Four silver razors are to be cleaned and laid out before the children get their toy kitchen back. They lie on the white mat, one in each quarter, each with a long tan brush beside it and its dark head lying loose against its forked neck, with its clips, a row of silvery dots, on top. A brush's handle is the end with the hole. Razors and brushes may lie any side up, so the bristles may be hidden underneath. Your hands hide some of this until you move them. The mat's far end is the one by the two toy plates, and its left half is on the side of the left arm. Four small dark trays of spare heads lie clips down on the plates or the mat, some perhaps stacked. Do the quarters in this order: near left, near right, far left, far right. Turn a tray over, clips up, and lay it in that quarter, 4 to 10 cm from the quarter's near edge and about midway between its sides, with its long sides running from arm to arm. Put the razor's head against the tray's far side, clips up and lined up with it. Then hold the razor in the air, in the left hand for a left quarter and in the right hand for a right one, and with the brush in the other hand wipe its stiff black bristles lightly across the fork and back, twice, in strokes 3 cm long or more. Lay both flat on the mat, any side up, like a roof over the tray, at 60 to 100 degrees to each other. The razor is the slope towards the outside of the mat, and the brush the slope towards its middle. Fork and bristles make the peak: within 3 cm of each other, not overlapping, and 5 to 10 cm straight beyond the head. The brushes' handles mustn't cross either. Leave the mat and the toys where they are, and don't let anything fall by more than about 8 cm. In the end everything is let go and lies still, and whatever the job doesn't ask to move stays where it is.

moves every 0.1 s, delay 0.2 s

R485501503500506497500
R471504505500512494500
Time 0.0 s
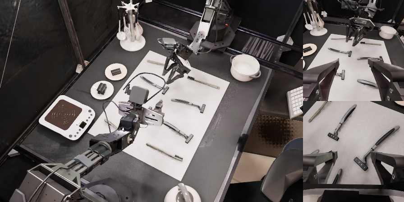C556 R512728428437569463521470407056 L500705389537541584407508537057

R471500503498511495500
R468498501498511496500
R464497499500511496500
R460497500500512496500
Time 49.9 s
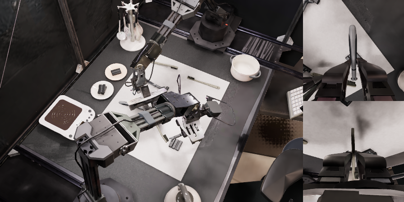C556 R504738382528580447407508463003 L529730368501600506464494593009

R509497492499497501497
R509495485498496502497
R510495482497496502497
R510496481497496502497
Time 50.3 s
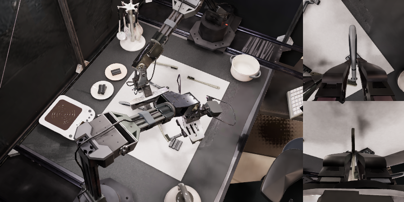C556 R506736380528580446408507462003 L529730368501600506463495593009

R510495481497496502497
R501497483497497503497 L498501500
R492499484497499503497
R490499494
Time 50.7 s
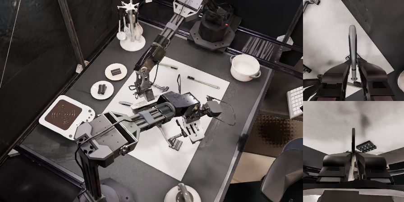C556 R507735374528579445409503459003 L529730368501600506464494593009

R489498506499502500497
R495498510501501499497
R499499511
R504497512
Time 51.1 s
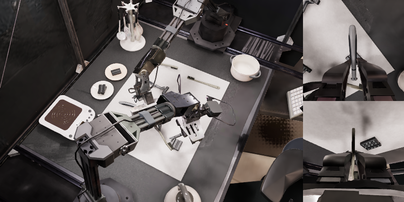C556 R506735372527578444409502458003 L529730368501600506464494593009

R505493511501500499497
R501493513501501499497
R497495517502502499497
R495496520502502499497 L501500497
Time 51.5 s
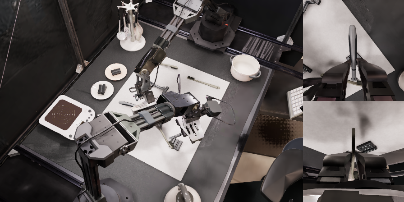C556 R507736375528579446409504459003 L528730369501600507464494593009

R494498523502502498497 L502500496
R494499526503503498497 L502500496
R493500530504503498497 L502501493
R488505521502502499497 L501502493
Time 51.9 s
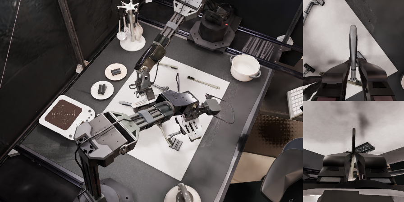C556 R507736379528579446407507463003 L528730370502600508464493593009

R485507508 L500501497
R489505498499500501497
R493503491499499502497 L500499502
R498497495 L500500502
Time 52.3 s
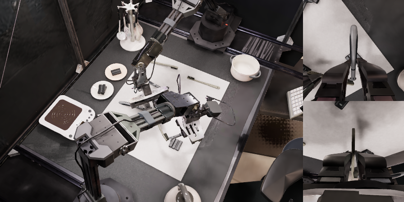C556 R504738383528580447407509464003 L528730368501600506464495593009

R504494500
R509494503500499500497
R513493505500498499497
R511495499500498500497
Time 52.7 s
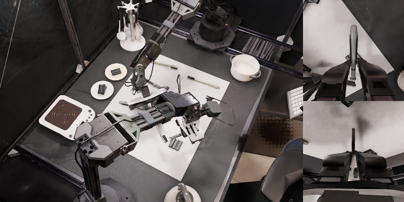C556 R504738382528580447407508463004 L528730368501600506464495593009

R508497492499497501497
R508496486498497502497
R510495481497496502497
R511496481497496502497
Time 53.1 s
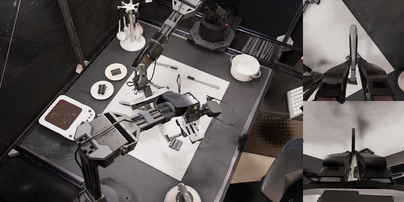C556 R506736380528580447408507462003 L529730368501600506464494593009

R511495481497495502497
R502497482496497502497
R493499483496498503497
R490499494498500502497
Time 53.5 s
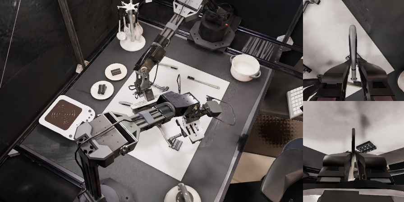C556 R507735374528579445409503459004 L529730368501600506463494593009

R489499505500502500497
R495499509
R500498510501501499497
R503497512
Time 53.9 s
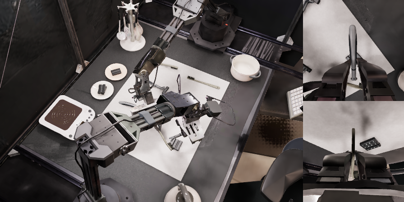C556 R506735372527578444409502458003 L528730368501600506463494593009

R505492511501500499497
R501494514501501499497
R496496517501502499497
R493498520502503499497
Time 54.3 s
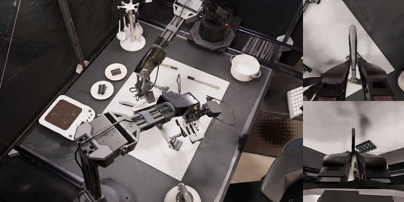C556 R508736375529579446409505459003 L528730368501600507464494593009

R490499523502503499497
R489500527503504499497 L501500497
R488500530503504498497 L502500495
R487501527503503499497 L503501492
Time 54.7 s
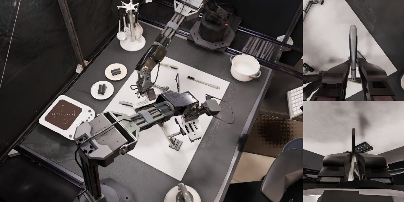C556 R509736378529579446408507461003 L528730370501600508463493593009

R484504523503502499497 L503501491
R482506521503502500497 L504501489
R480507520503503500497 L504502489
R479509521503503500497 L504502489
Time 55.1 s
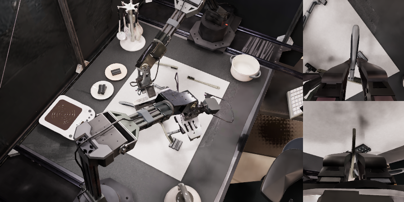C556 R509736380529579446407509463003 L527730371501600509463492593010

R476509522503503500497 L504501489
R474512523503504500497 L504501489
R473513523503504499497 L505501489
R473512523503504499497 L505501488
R473511523503504500497 L505502489
R475513523504504500497 L506501489
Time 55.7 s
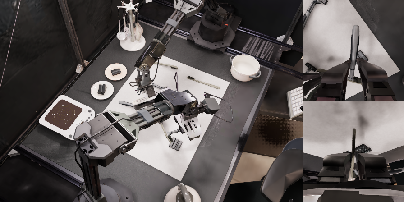C556 R508736381530579446408510463003 L527730372501600509463492593010

R474511522503504501497 L505502488
R474512523503504501497 L506501488
R474512523503504500497 L506501489
R475512523503504500497 L506502489
R475512523503504500497 L507501489
R474512523504504500497 L506502488
R474512523504504500497 L507501489
R475512523503504500497 L506502489
R475512523503504501497 L506502488
R475513523504504501497 L506502488
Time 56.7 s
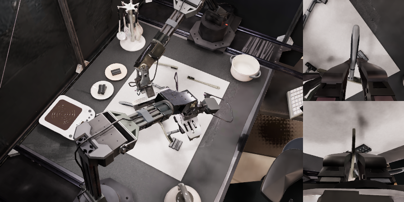C556 R508736381530579446408510463003 L527730372501600509463492593010

R475512523503504500497 L506501489
R476512523504504500497 L506502488
R475511523503504501497 L506501489
R475512523503504501497 L506502488
R475511523503504500497 L507501489
R476512523504504500497 L506502489
R476511523504504500497 L507501489
R500500500500500500497 L506501489
L506502489
R497500502 L507501489
R495501504 L504501492
R493500505 L502501493
R494501505 L503501493
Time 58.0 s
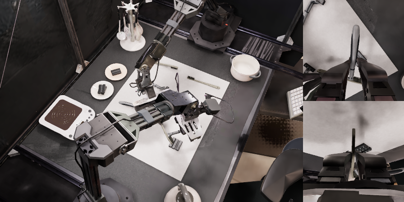C556 R509736379530579446407509463003 L528730370501600508463493593010

R481503514502500499497 L501500494499498496491
R471505519502499498497 L500498496500497492491
R468505521 L498498496499497493491
R460507523 L493500493498498496491
R456507522502503501497 L492500488
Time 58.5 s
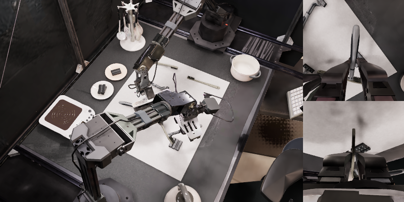C556 R508736380534578447409512460003 L527729371507599509461494592010

R454509523502503502497 L493501486
R455510526502503502497 L495501486
R462506527502503502497 L500502489
R468503527502504502497 L504503491497501500491
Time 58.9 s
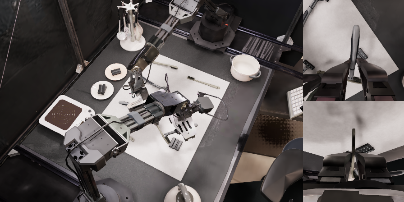C556 R504736379535577447410511457003 L523729370508599509460494592010

R471502527503504502497 L507504491497501500491
R474500526503504502497 L507506491497500500491
R474500526502504502497 L507505491497500500491
R473502524502504502497 L506504491497500500491
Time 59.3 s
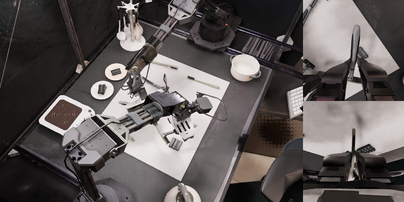C556 R503736379535578447410511457003 L523729370508599509461494592010

R472504523502504502497 L505503491497500500491
R472506522502504502497 L506503491497500500491
R472505523502504502497 L506503491497500500490
R472505523502504501497 L506503491
R472505524502504501497 L506503491
R472505523502504501497 L506503491
R472505523502504501497 L506503491
R472505523502504501497 L506503491
R472506523503504501497 L506502491
R472505523502504501497 L506503491
R472505523502504502497 L506503491
R472505523502504501497 L506502491
R472505523502504501497 L506502491
R472505523502504502497 L506502491
R472506523502504501497 L506503491
R472505523502504501497 L506502491
R500500500500500500497 L500500500500500500490
hold
R498500502
R497500503
R497500503
R486504506499502502497 L504501497496498497490
R476505509498504503497 L508501494494496495490
R473506511498505503497 L509501494493495495490
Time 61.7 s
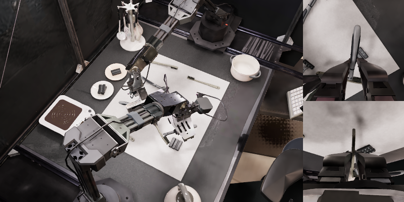C556 R504736379534578447411510457003 L523729370508599508461496592010

R468502516498505505497 L511501493492497495490
R465499519498505506497 L513501492492498494490
R464498521498505505497 L514500492493499494490
R470496522499505504497 L510499491495500496490
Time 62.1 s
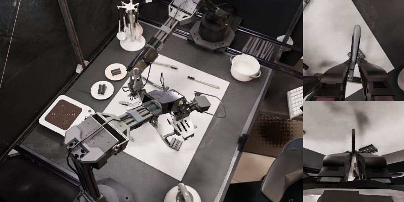C556 R503737377533577445411505455003 L524730369512599501457504590010

R472495524500505503497 L506498489497500497490
R474494524501505503497 L504498487498500497490
R476494524501504502497 L502498486498500498490
R475498522501504502497 L503501487497500499490
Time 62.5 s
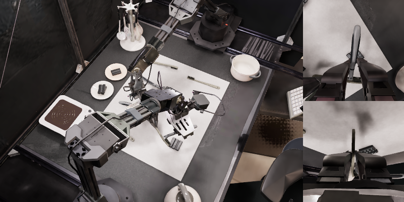C556 R504737377532576444411503454003 L524730370515599500457507590010

R473503521502504502497 L505504489496500500490
R473505519502504502497 L506505489496500500490
R473505520502504502497 L506505489496500500490
R474504520502504501497 L505505489496501500490
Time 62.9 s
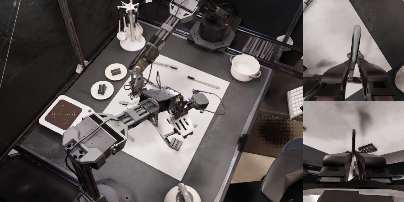C556 R504736377531576444411503454003 L524729370515599500457506590010

R474505520502504501497 L506504489496501500490
R474504519501504502497 L505504489496500500490
R474504519501504502497 L505504489496500500490
R474504519502504501497 L505504489496500500490
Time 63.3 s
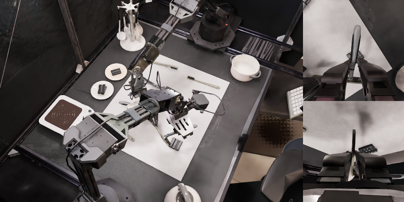C556 R504736377531577444411503454003 L524729370515599500457507590010

R474505520502504501497 L506503490497500499490
R474504520502504501497 L506503490497500499490
R474504520502504501497 L506502490497500499490
R474505520502504501497 L506502490497500499490
R473504520502504501497 L506502490497500499490
R474504520502504501497 L505502490496500500490
R474504520502504501497 L506502490496500500490
R473505520502504501497 L505503489496500500490
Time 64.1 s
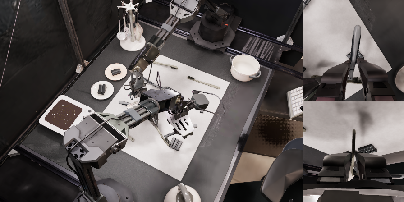C556 R504736377531577444411503454003 L524730370515599500457507590010

R473504520502504501497 L505503489497500500490
R473505520502504501497 L505503489496500500490
R474504519501504501497 L505503489496500500490
R473504520502504501497 L505502490497500500490
R474504520502504501497 L505503489497500500490
R473504520502505501497 L505503490497500500490
R474504520502504501497 L505502490497500500490
R500500500500500500497 L500500500500500500490
R500500500
R498501502
R497500501
R497500502
R489501510503500499497 L504501495499501503490
R480501517504499498497 L508501492499503505490
R479501519504499498497 L508502492499503505490
R473502520505502498497 L504502488498501503490
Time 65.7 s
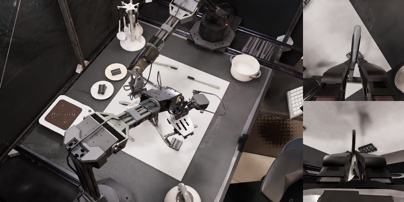C556 R504735377533577446412504452003 L524729369513599500457506590011

R466500522505504498497 L500501486498499502490
R465500522504505499497 L500500485
R469499522503505500497 L502502486
R473498522502506500497 L505504487497500501490
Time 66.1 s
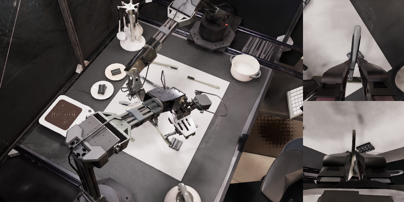C556 R503735377537577449413509451003 L524729369511599501457504590011

R476496522502505500497 L506505488496500501490
R477495522502505501497 L506505489496500501490
R478494521502505501497 L507505489497501501490
R476496520501504501497 L506504488497501500490
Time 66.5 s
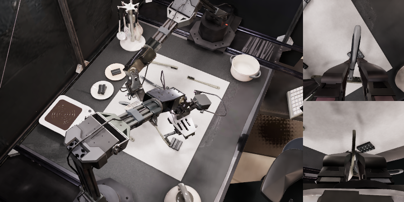C556 R503735377537578449413510452003 L524729369510599501456504590011

R475500519501504501497 L506503488497501500490
R475502519502504501497 L506504488497501500490
R475501519501504501497 L506503488497501500490
R475501518501504501497 L506503489
R475501519501504501497 L506503488497501500490
R474501519501504501497 L506503488497500500490
R475501519501504501497 L506503489
R474501519501504501497 L507503488497501500490
R474501519501504501497 L506503488497501500490
R474500519501504501497 L506503488497501500490
R475501519501504501497 L506503489
R474500518501504501497 L506503489
R474501519502504501497 L506503488497501500490
R474501519501504501497 L507503488497501500490
R474501519501504501497 L506503488497501500490
R474500519501504501497 L506503488497501500490
R500500500500500500497 L500500500500500500490
R500500500
R498500502
R498500502
R487501507500502501497 L506501495498501499490
R478501510499504502497 L510502492497501499490
R475502512500504502497 L511503491497501499490
R471498517499505502497 L507500489497501499490
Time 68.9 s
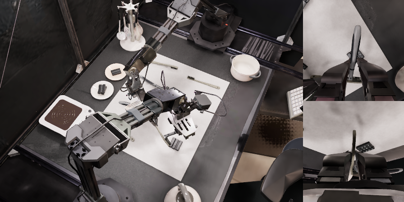C556 R504735377537578449413510452004 L524729369510599500456504590011

R467496521499505503497 L504499486
R467496522500505502497 L503498486
R471495523501505502497 L505500489
R475495524501504502497 L507501491
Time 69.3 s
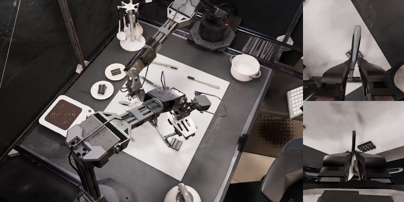C556 R503734376537577447413509452003 L524729368510599499456505590011

R477495525502504502497 L507503491
R479493524502503502497 L507503491
R477496521501503502497 L507503490497500500490
R475500521502503502497 L506503490497500500490
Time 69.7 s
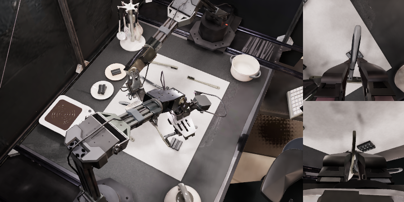C556 R504734377537577448413509452004 L524729369511599500456505590011

R475501519502503502497 L506503490497500500490
R475501519501503502497 L507503489497501500490
R475501519502503501497 L506503490497500500490
R474501520502503501497 L506503490497500500490
R475501519501503502497 L506503489497501500490
R475502519501504501497 L506503490497500500490
R475502519501504501497 L506503490497500500490
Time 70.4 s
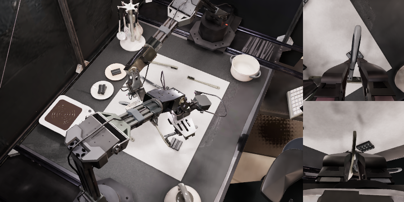C556 R504734377537577448413509452004 L524729369511599500456505590011

R475502520502504501497 L506503490497500500490
R475501520502504501497 L506503490497500500490
R475501519501504501497 L506503490497501500490
R475501519501504501497 L506503490497500500490
R475501519501504501497 L506503490497500500490
R475501520502504501497 L506503490497500500490
R475501520502504501497 L506502489497500500490
R500500500500500500497 L500500500500500500490
hold
R496500502
R497500502
R497500502
R497500502
R484502507500503502497 L502503495499500500490
R474503510500504503497 L504504490497501500490
R471503512500504504497 L504505489497501500490
R466501516499505505497 L501503487
R463499519499505506497 L500500486
R463498521500505505497 L500500486
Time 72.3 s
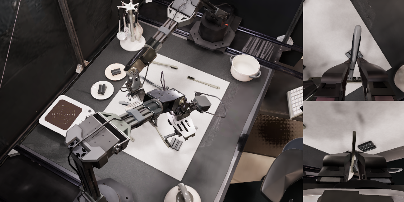C556 R503734376535577447413507452004 L524730368510599499456505590011

R469497523501505503497 L502500488
R473496524502504503497 L504502491
R475496524502504503497 L506503492
R476495524502504503497 L506503493
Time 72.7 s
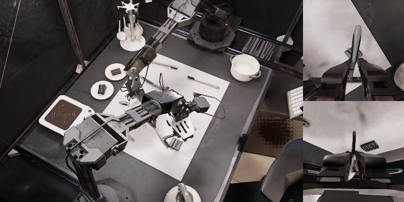C556 R502734376534577446412505452003 L523730367511599500457505590011

R476497522501503503497 L506503492
R474501521502503502497 L504504491497500500490
R474503519502503502497 L504503491497500500490
R474503520502503502497 L505503491497500500490
